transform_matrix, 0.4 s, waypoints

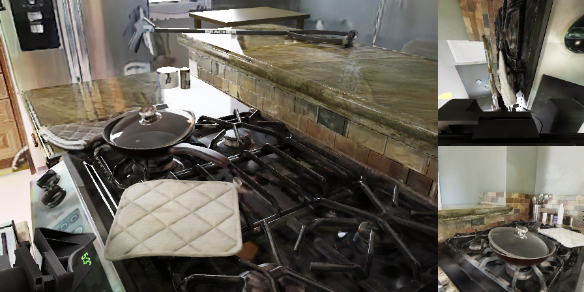R 174 -91 81, 94 17 -29, -29 -4 -96, 47. Camera 136 -523 445, 45 77 -45, 86 -50 0
matrix: 0.174 -0.289 0.941 0.174 -0.985 -0.036 0.171 -0.091 -0.016 -0.957 -0.291 0.081; gripper: 0.047

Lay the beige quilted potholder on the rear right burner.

matrix: 0.167 -0.301 0.939 0.219 -0.985 -0.022 0.169 -0.083 -0.030 -0.953 -0.300 0.063; gripper: 0.046
